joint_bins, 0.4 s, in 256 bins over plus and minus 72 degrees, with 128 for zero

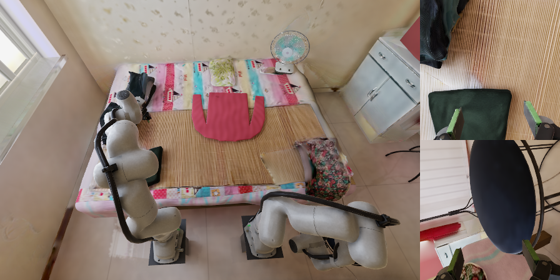R joints -111 47 0 -146 151 102 -96, -48 -749 -75, 17 -90 -39, -7 39 -92, 87. L joints 10 11 5 -108 -1 134 2, 650 451 298, 25 7 -97, 26 -97 0, 87. Camera -178 7 1268, 56 -1 -83, -5 -100 -2

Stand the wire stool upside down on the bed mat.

123 150 130 140 127 116 121 255 128 128 128 128 128 128 128 255
